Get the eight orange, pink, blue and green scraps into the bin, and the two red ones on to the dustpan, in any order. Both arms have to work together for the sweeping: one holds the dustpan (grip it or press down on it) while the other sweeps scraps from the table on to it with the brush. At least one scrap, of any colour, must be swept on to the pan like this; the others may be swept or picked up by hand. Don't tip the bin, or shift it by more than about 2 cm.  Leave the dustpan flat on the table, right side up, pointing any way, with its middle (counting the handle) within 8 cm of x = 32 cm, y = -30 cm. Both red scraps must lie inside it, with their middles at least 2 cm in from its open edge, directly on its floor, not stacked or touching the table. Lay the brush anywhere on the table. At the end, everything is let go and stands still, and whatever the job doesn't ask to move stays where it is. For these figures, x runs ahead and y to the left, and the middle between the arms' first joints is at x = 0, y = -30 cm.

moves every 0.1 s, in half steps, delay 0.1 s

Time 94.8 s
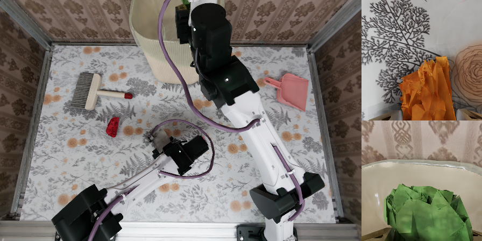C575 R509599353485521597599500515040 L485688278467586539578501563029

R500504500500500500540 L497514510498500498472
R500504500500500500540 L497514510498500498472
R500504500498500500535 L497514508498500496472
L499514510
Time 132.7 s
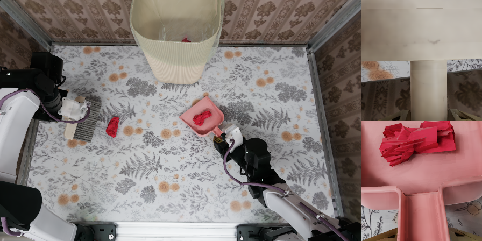C575 R533678287446555564577502564025 L398657301458591501489496401020

R396456496517418514490
R398462490515418513490
R399464488511420511490
R399468486509420509490
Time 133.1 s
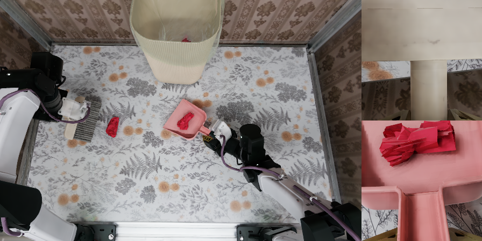C575 R522678288429555544554502584025 L398657301458591501489496401020

R402478478506426505490
R408488473504430502490
R432498471502444500490
R450504475500456498490
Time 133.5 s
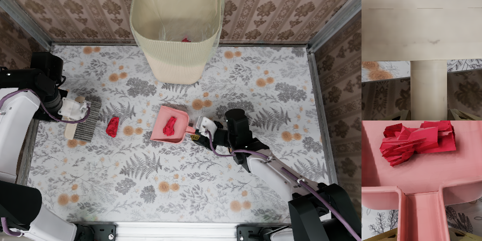C575 R510680288423560521527501596025 L398657301458591501489496401020

R468494479502470502490
R473484485503476508490
R477476492507482513490
R477476492505484513490
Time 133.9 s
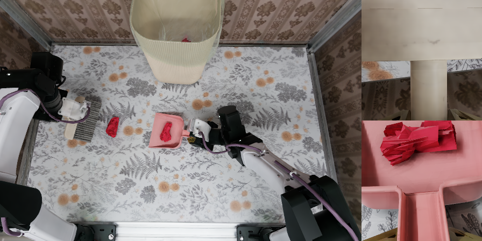C575 R509682286423562516522501598025 L398657301458591501489496401020

R476476494505486513490
R476476494505486513490
R476476494505486513490
R476476494505486513490
R476476494505486513490
R476476494505486513490
R478476496505486513490
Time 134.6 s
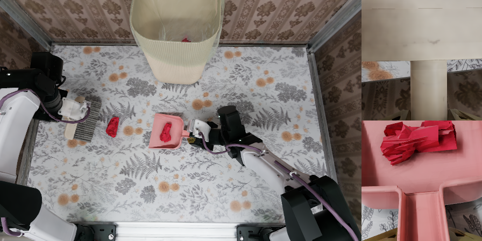C575 R509682286423562515520501598025 L398657301458591501489496401020

R482478498503490512490
R488482499503494510490
R490488499501496508490
R492488499501496508490
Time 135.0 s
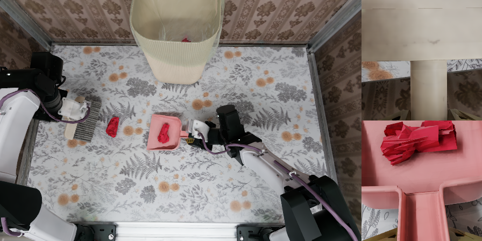C575 R508680286421560514517500598025 L398657301458591501489496401020

R492488499501496508490
R492488499501496508490
R492490501501496506490
R492490501501496506490
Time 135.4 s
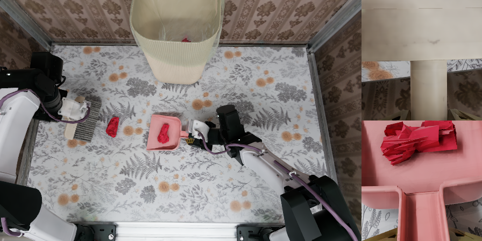C575 R507680285421560513517501599025 L398657301458591501489496401020

R494490501501498506490
R494490501
R494490503
R494490503
R496490504
R496490504
R496494504500500500490 L502524500
R496498504499500494490 L502550502
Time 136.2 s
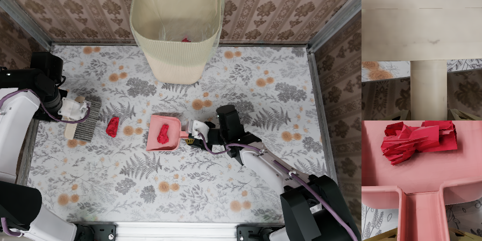C575 R507680285421559513516501599025 L398657301458591501489496401020

R496504504495500485490 L502562502
R498510504494502477490 L501558510
R504518502493504471490 L515536515504500498490
R510524499491506469490 L527522515504500496490
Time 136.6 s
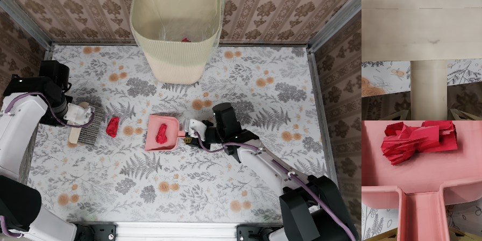C575 R505680286424565511515502599025 L398665299458591499489494401020

R514526499491506471490 L547518509503498494490
R516526500491506473490 L566520500501498490490
R518530498492506475490 L577524495499498488490
R520532496492506477490 L582526488497496486490
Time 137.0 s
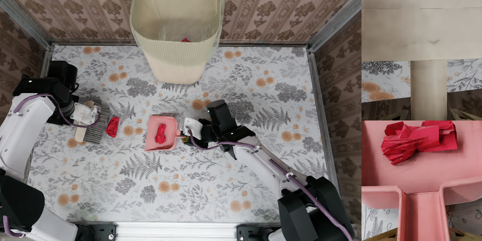C575 R504679286429570509515502599025 L407666300459591502486496401020

R522534496494506479490 L582524486496494483490
R523534494494506479490 L584524482496492482490
R523536494494506479490 L585524478494492481490
R523534494494506479490 L583524474492492483490
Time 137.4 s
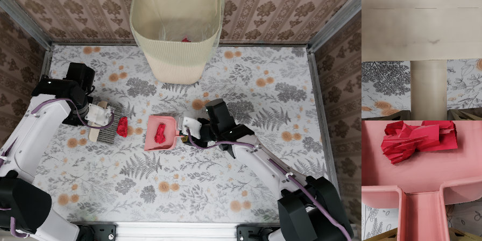C575 R504679286429570509514502599025 L417667300463593504486499401020

R525534494494508479490 L577524471490492483490
R524534496494508479490 L571526471487492485490
R524534496494508479490 L563526472487492485490
R522534496494506479490 L559526474487492487490
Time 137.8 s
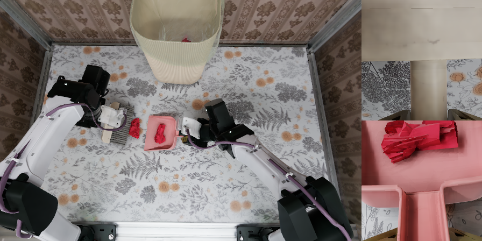C575 R504679286430571508514503599025 L427668299467594504486500401020

R524534496494506479490 L555524475487494487490
R524536496494508479490 L552524477487494489490
R524536496494508479490 L552522479487494491490
R524536496494508479490 L550520481487494491490
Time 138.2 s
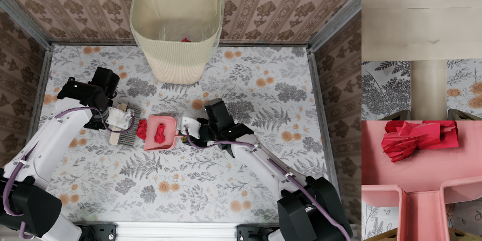C575 R504679286431572508514503599025 L433668297469595504487500401020

R524536496494508479490 L554518481487494491490
R524536496494508477490 L562518482487496491490
R524536496494508479490 L570518483487498489490
R524536496494508479490 L568520482487498489490
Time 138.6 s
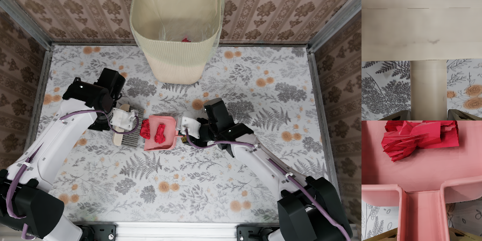C575 R504679286432573508514503599025 L439667296470595505486501401020

R524536496496508480490 L550520485487494493490
R524536496496508482490 L540518486486492495490
R524536496496508482490 L539518488486492495490
R524536496496508482490 L542518486486494497490
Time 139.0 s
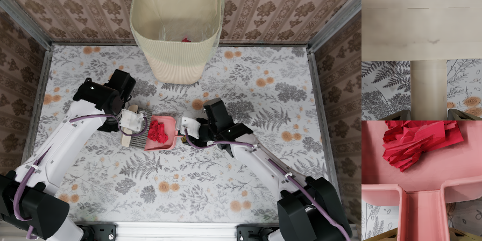C575 R504679286432573508514503599025 L444666295472596505486501401020

R524536496496508482490 L542520486486494497490
R524536496496508482490 L540522486484494496490
R524534496496508482490 L529524487484494496490
R522530498496508483490 L521524486486494497490
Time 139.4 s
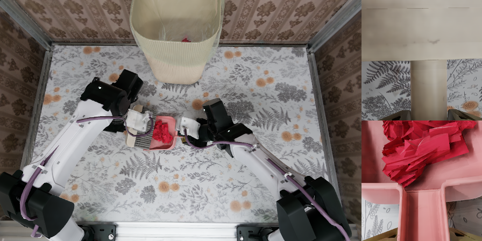C575 R504680286434575508515502599025 L448665295472596505486501401020

R520522498495506487490 L483508490486494495490
R518518496495506491490 L452492495485496492490
R515512493495504493490 L432494493482498476490
R515510493492504495490 L416494494484498460490
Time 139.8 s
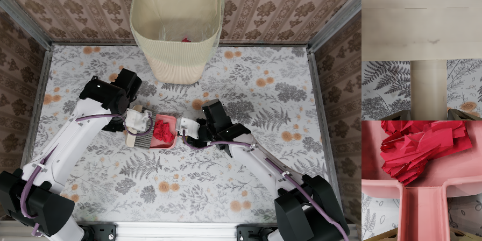C575 R505682287436577509515501599025 L443665296474596501488498401020

R515512493492504495490 L423504490485502448490
R513510493492504495490 L441518490488506439490
R513510493492504495490 L460538496490510435490
R513510493492504495490 L470550499492512433490
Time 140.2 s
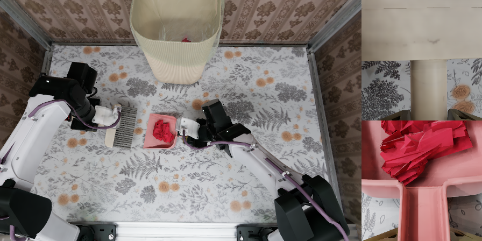C575 R505682287436577509515501599025 L426666294495600494492493401020

R513510493492504495490 L482546502496512439490
R513510493492504495490 L491544505497510445490
R513510493492504495490 L510536505496510457490
R511510493492504495490 L522534502493508467490
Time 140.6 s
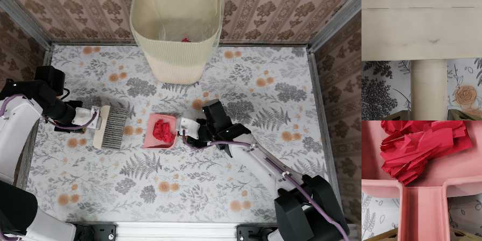C575 R505682287437577509515501599025 L418669294514599494488496401020

R511510491494504495490 L528534499492506475490
R509510491494504495490 L526530499492502479490
R509510491494504495490 L522530498492500483490
R509510491494504495490 L520530498492500483490
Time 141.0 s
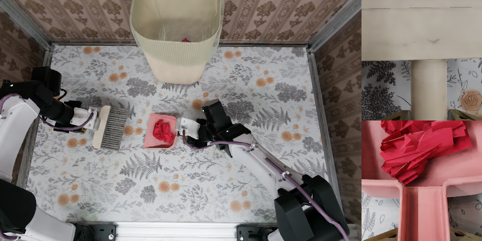C575 R505682287437577509515501599025 L419669294518598494485497401020

R511510493494504495490 L520528498491500485490
R511510493494504495490 L520528498489500485490
R509508493494504495490 L520528498489498485490
R507506493494502497490 L518528498489498485490
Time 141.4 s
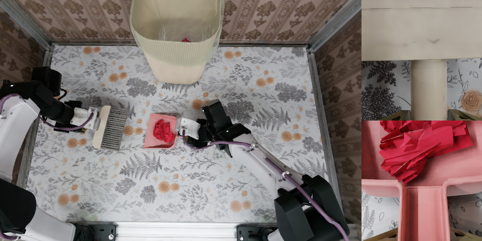C575 R506682286438578509516501599025 L419670294518598495485497401020

R505504492 L518528498489498485490
R505504492 L520528498489498485490
R503504492 L520528498489498485490
R503504492 L520528498489498485490
R503504492 L520528498489498485490
R503504492 L518528498489498485490
R503504492 L516524498491498485490
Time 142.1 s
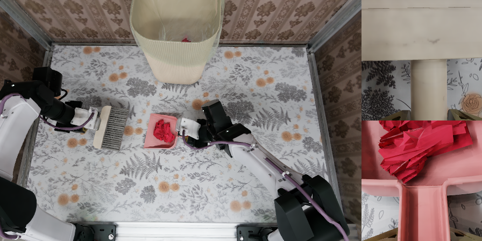C575 R506682286438578509516501599025 L420672294520598492485495401020

R503504492 L512510499495498489490
R503504492 L510502501499500492490
R503504492 L508500501499500494490
R503504492 L506502501499500494490
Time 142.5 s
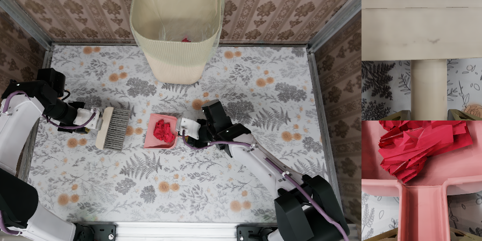C575 R506682286438578509516501599025 L421673294522597491485494401020

R503504494 L506502501499500494490
R503504494 L506502501499500494490
R503504494 L506502501499500494490
R503504494 L506502501499500494490
R503504494 L506502501
R503504494
R503504494
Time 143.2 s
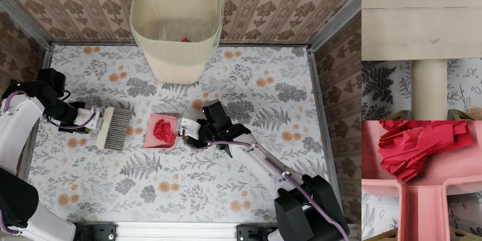C575 R506683286438578509517502599025 L422673294524597491484494401020

R503502494
R502502496
R500502496498500502490 L498526500
R498500502501500506490 L498552502
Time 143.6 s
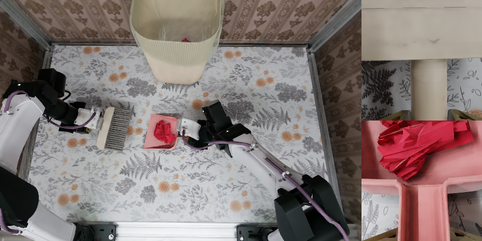C575 R507683285439579507517504598025 L422674294524597490484494401020

R498498504505498509490 L498570502
R497498506505498509490 L498580500
R495498506505498509490 L498566502
R495496508505498509490 L497550506506498503490
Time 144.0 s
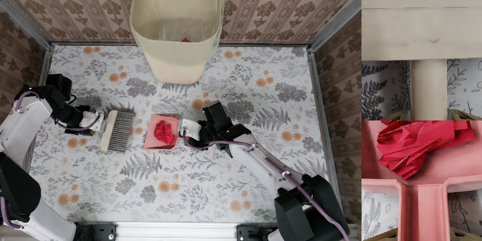C575 R507684285439579507518505598025 L422684293525596488484492402020

R495496508505498509507 L497530508506498503490
R495496508505498507500 L497518506
R495496508507498507500 L498512502
R495496508507498507500 L498510498
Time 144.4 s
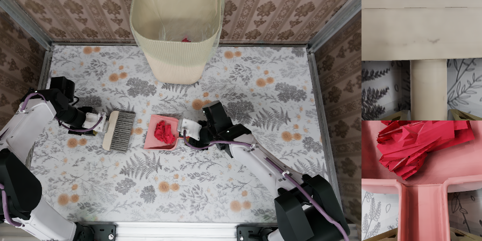C575 R507684285439579507518505598025 L422686294524597491484495401020

R495496508507498507500 L498510496
R493494507507498507514 L499510494498498502536
R493494507507498507510 L499510494498498502536
R490486515509498509505 L499510494498498502528
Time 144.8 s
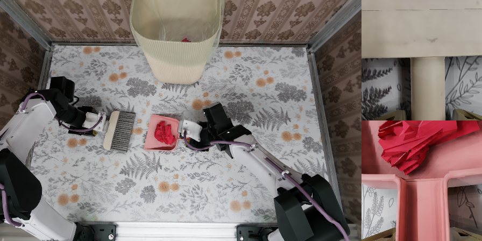C575 R509687282441580504519509598036 L422686294525597491484495401054

R481474528517496512500 L499510494
R481474528517496512500 L499510494
R481472528517496512500 L499510494
R481472528517496512500 L498508496
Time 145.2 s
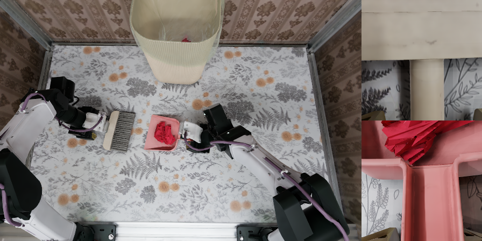C575 R509687282441580504519509598035 L422687294525596490484494401054

R481472530517496514521 L498506498
R481474530517496512521 L498504500
R483474530517496512512
R483476532519498510500
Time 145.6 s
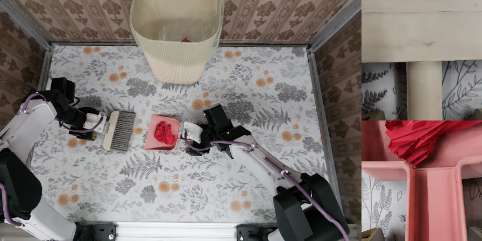C575 R508686281440580503518510598055 L422687294525596491484494401054

R483476532519498510500
R485476533519498510500
R497448530519498510500 L494476499
R511420527519498510500 L490450503
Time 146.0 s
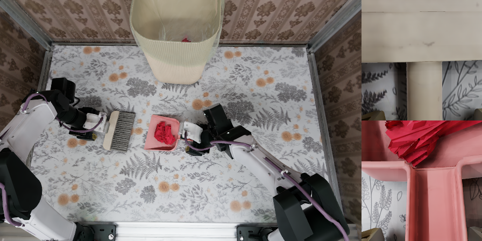C575 R508686281440580503518510598056 L422687294525596491485494401054

R522380526521496508500 L483416504
R528342527525492506500 L477384508
R509322535533488509500 L478380502
R494322540539484512500 L481386492
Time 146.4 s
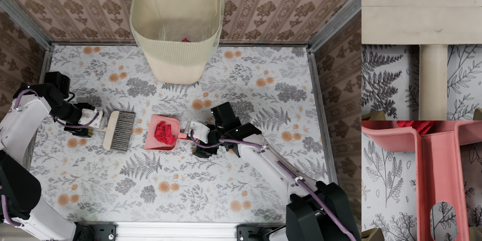C575 R515676280444583501521514597056 L420678297525597492487495401054

R487366531535486511500 L490414483
R486408525529488511500 L494436481
R485430529529490513500 L496452483502506502500
R480430536531490515500 L493454489504506502500
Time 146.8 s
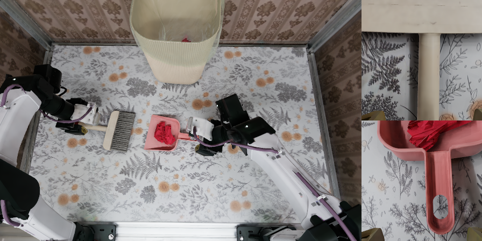C575 R517669279445584500520513597056 L419673296525596489487492401054

R476428542534490517500 L493456493506506503500
R475426546534490517500 L493456493506506503500
R475426548536492518500 L492456495508504503500
R473426548536492520500 L492456497508504503500
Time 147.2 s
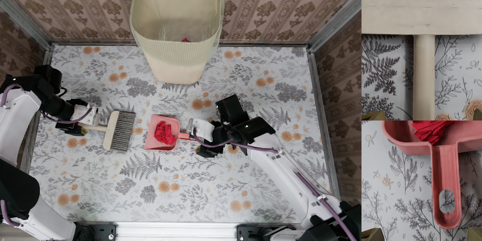C575 R517669278446584498519514597056 L419673295525596488487491401054

R473426548536492520500 L494456497508504503500
R473426548536492520500 L492456497508504503500
R473426548536492520500 L492456497508504503500
R473426548536492520500 L492456497508504503500
R473426548536492520500 L492456497508504503500
R475430546534492517500 L492456497508504503500
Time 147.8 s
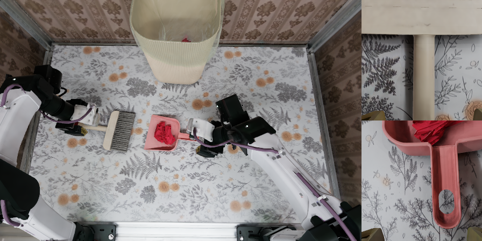C575 R517666280445583501518510598056 L419672295525596488487491401054

R478442540530494517500 L494458497508504503500
R481464528521494514500 L496468500506504503500
R484482521513496509500 L498484500
R484486519511496509500
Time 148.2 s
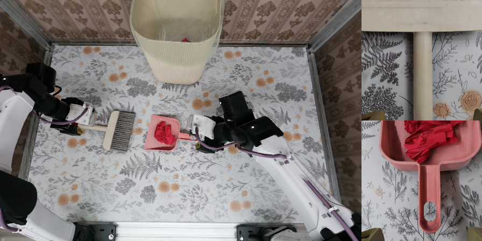C575 R516662282443582506516504599056 L419667295524597491485494401054

R484486519511498509500
R484486519509498509500
R484486517509498509500
R484486517509498509500
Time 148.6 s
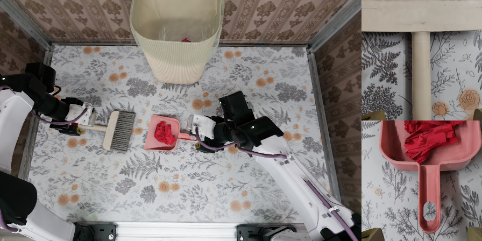C575 R516662282443582506516504599056 L418667295524597491485494401054

R484486517509498509500
R484486517509498509500
R484486517509498509500
R486488517509498507500
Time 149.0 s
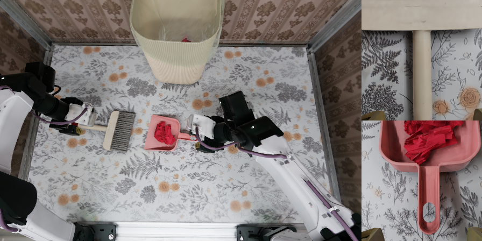C575 R515661282442581507516503599056 L418667295524597491485494401054

R489490513507498507500
R493494509506498505500
R495496506
R498498504
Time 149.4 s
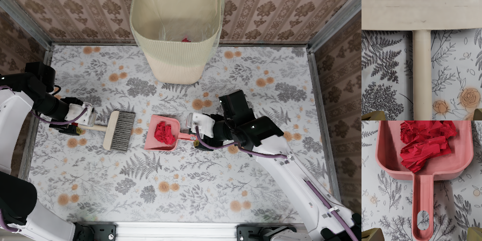C575 R514660284440579508515501599056 L418667295524597491485494401054

hold
hold
hold
hold
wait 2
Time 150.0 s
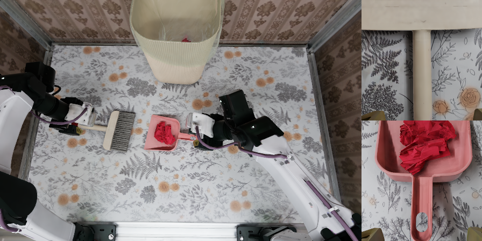C575 R514660284439579509515500599056 L418667295524597491485494401054

hold
hold
hold
hold
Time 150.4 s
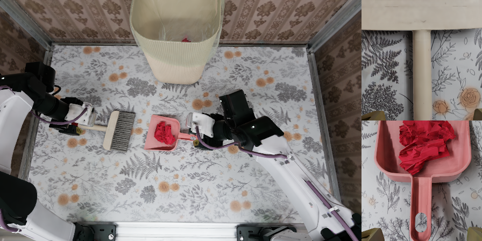C575 R514660284439579509515500599056 L418667295524597491485494401054

hold
hold
hold
hold
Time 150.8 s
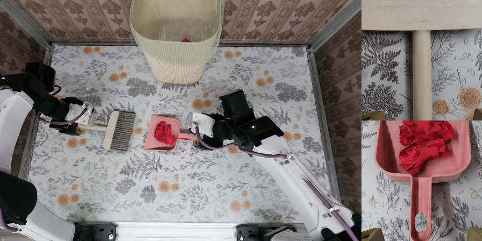C575 R514660284439579509515500599056 L418667295524597491485494401054

done
